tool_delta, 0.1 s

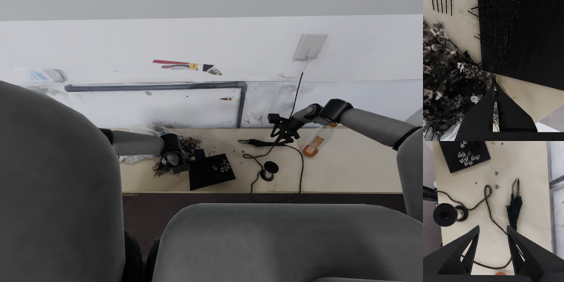R 293 443 435, -42 90 4, 8 -1 100, 52. L -134 540 354, -1 96 29, 29 28 -91, 4. Base. Camera 559, 0 72 69, 100 0 0

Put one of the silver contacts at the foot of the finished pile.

R500500500500500500499 L505493500502502501496 B500500500
